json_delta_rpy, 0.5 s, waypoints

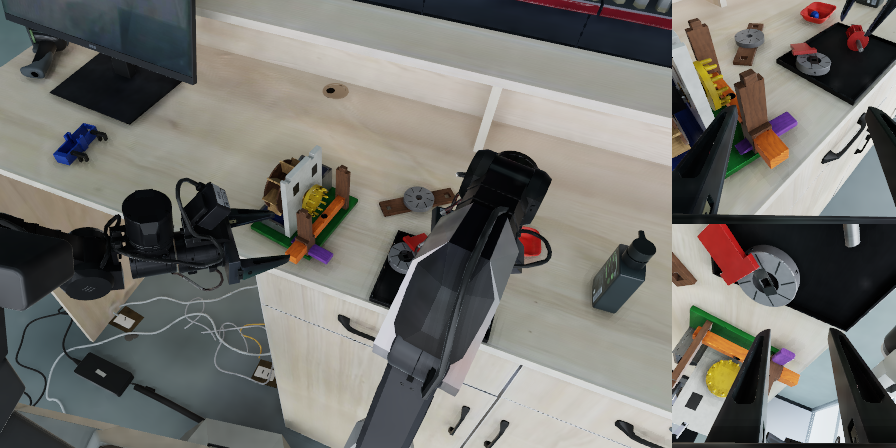R 316 -384 83, 27 33 -90, -95 -7 -31, 33. L 285 -161 117, 51 -85 -15, -86 -52 0, 80. Camera -140 -330 704, 62 11 -78, 20 -98 2

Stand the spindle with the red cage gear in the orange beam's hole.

{"right": {"position": {"x": 3.5, "y": -118.8, "z": -16.8}, "rotation": {"roll": -10.0, "pitch": -13.0, "yaw": 14.4}, "grip": 0.32}, "left": {"position": {"x": 0.1, "y": -0.2, "z": 0.2}, "rotation": {"roll": 0.1, "pitch": 0.0, "yaw": 0.0}}}
